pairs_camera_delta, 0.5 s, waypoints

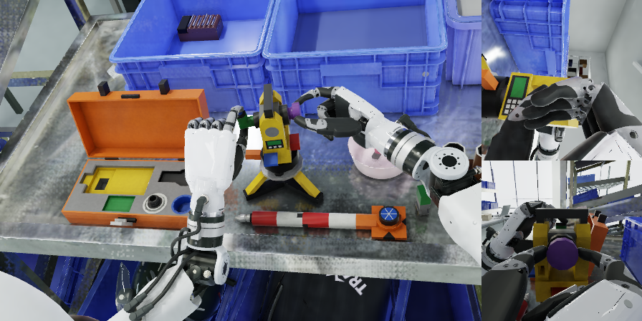R 92 -78 803, -100 3 8, 3 -75 67, 30, tips 14 100 191, 12 159 201, -3 112 149, -21 118 147, -39 122 154. L 3 -67 821, 72 -56 42, -19 -73 -66, 31, tips 74 107 181, 67 164 186, 66 116 142, 83 113 134, 100 129 128. Camera 721, -19 -66 -72

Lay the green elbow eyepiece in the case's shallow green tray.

R: position x=-7 y=+1 z=+2 rotation rx=-0.1 ry=+0.0 rz=+0.0 grip=-30 thumb thumb_x=+0 thumb_y=+0 thumb_z=+0 index index_x=+0 index_y=+0 index_z=+0 | L: position x=+0 y=+0 z=+0 grip=-31
